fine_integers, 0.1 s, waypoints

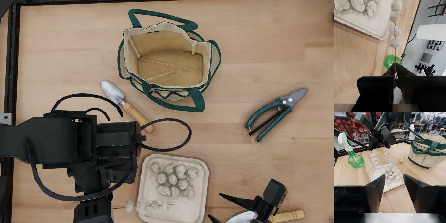R -106 -53 121, 45 79 -41, 87 -49 0, 40. L -113 171 106, -73 -8 -68, -65 -24 72, 1. Camera 4 -1 706, 12 8 -99, 0 -100 -8
-10568,-5320,12110,-19503,-11371,-12597,3995,-11332,17102,10595,19693,-14815,-7788,148

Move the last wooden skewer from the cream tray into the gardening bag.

-10603,-5290,12080,-19543,-11380,-12566,4114,-11134,18901,12953,19528,-12164,-10411,0
